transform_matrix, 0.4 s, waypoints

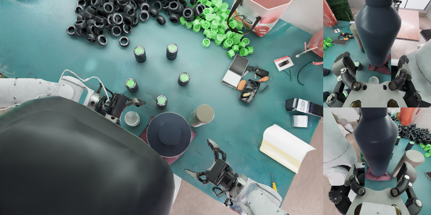R 217 -170 260, 14 96 -24, 99 -15 -5, 119. L 214 43 262, 15 -96 -25, -99 -17 4, 119. Camera 195 -55 1007, 13 8 -99, 50 -87 0
right matrix: 0.086 0.987 0.136 0.217 0.227 -0.152 0.962 -0.170 0.970 -0.051 -0.237 0.260; gripper: 0.119
left matrix: 0.077 -0.985 0.154 0.214 -0.244 -0.168 -0.955 0.043 0.967 0.036 -0.253 0.262; gripper: 0.119

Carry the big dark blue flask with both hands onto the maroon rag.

right matrix: 0.084 0.986 0.143 0.218 0.232 -0.159 0.960 -0.187 0.969 -0.047 -0.242 0.265; gripper: 0.120
left matrix: 0.082 -0.984 0.155 0.214 -0.257 -0.171 -0.951 0.059 0.963 0.038 -0.267 0.264; gripper: 0.120
